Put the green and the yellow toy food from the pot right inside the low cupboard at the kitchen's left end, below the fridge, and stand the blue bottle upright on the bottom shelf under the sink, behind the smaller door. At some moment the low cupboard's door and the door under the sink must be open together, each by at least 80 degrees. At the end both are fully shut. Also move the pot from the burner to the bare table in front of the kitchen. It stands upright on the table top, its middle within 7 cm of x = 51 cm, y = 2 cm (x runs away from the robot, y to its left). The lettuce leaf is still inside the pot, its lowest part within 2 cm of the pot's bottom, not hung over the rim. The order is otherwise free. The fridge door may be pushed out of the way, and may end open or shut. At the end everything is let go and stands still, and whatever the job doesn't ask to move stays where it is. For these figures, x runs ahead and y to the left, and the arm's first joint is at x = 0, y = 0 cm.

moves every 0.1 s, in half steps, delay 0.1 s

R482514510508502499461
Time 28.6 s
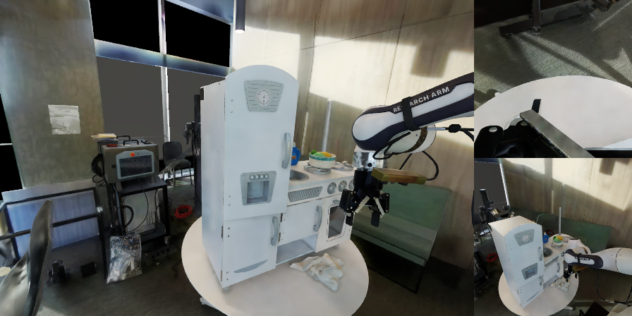C513 R593579384493598482402490483087e622481284

R465528522515502499461
R434556541527504499464
R408576552538506500475
R388594561544508500485
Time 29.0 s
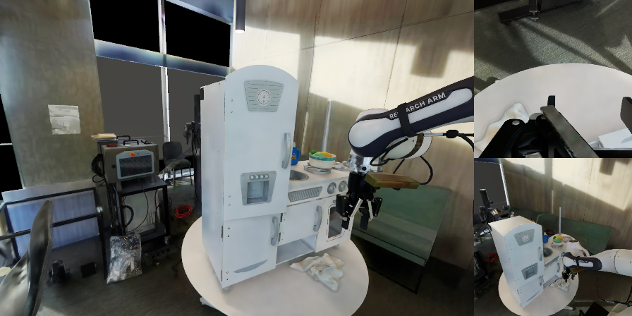C513 R586585390493600494402492482053e620481286

R381602566549510500495
R383602567549510500500
R390602569548510499500
R405588562542508499500
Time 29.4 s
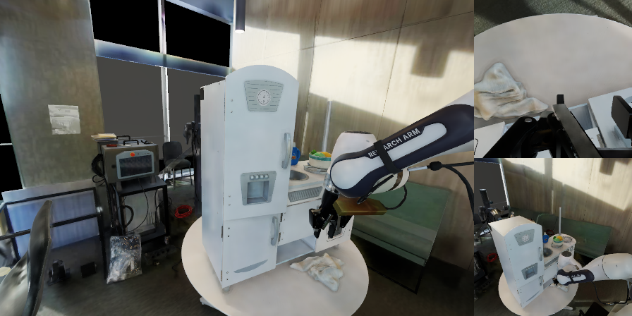C513 R568599400493598520401496485048e615480293

R419576555534506499500
R438560548526506502500
R450548546522506503500
R457536546520506504500
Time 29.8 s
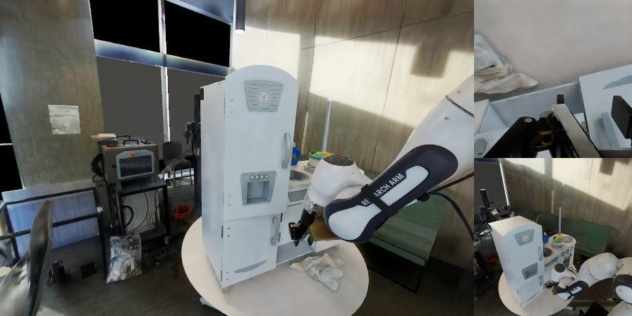C513 R557610405495593536401500487048e609481305

R457530546518504502500
R456530544516504503500
R452530546516504505500
R453528543515504506500
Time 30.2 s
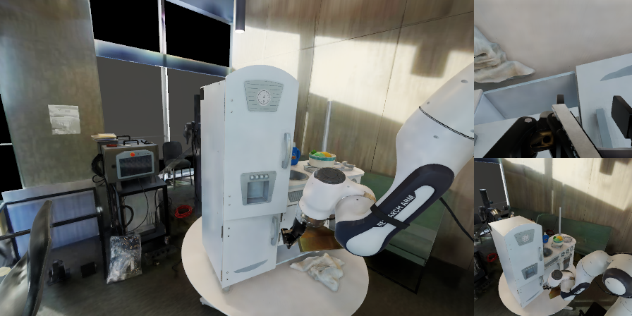C513 R552614408496589545401502488048e607483314

R456526540514504504500
R469518534509504503500
R479508526505502503500
R486502522
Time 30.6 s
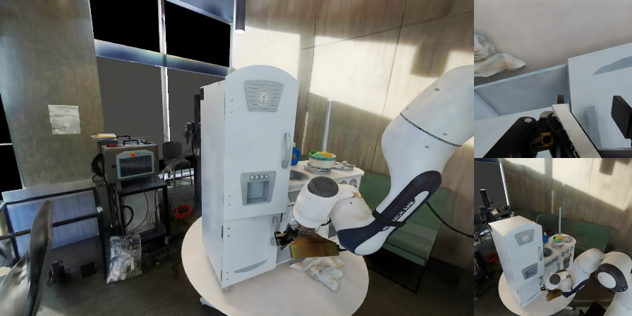C513 R548618411495587548401500490048e606485320

R491496518
R492496515
R494496513
R496498512
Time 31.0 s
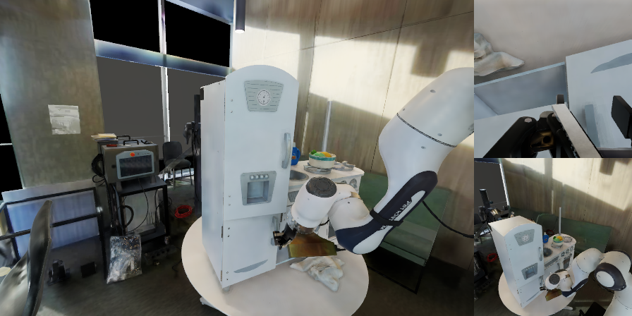C513 R547618412494587549401499490048e605485322

R499500509
R499502504
hold
hold
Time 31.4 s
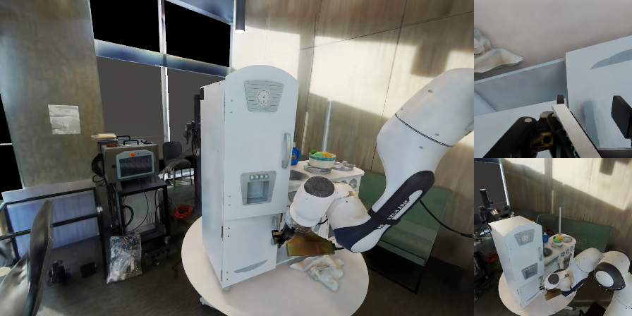C513 R546618414495587550401500490048e605485322

hold
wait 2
R494508521504500499500
R487516542506498500500
R476528567509498501500
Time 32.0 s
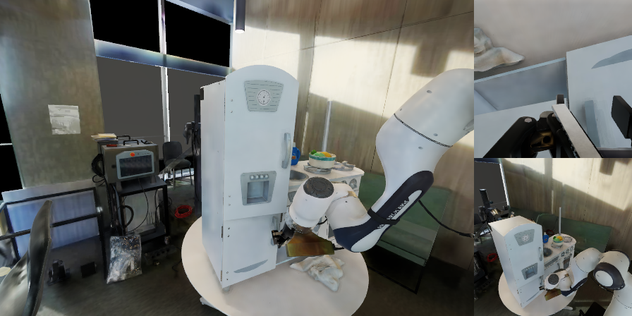C513 R546618415495586551401501490048e605487325

R467540585507496502500
R469544582505496503500
R469544576505496503500
R477534552
